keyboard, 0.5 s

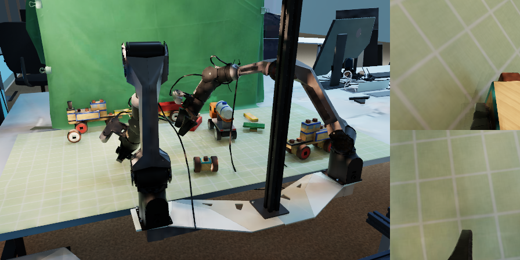R -55 413 1093, -53 84 -11, -23 -2 97, 72. L -238 454 982, -40 68 61, 36 -49 79, 43. Camera 499, 0 36 93, 100 0 0

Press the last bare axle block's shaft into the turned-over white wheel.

L> d26 r9 w2 i4 q8 l19 x12
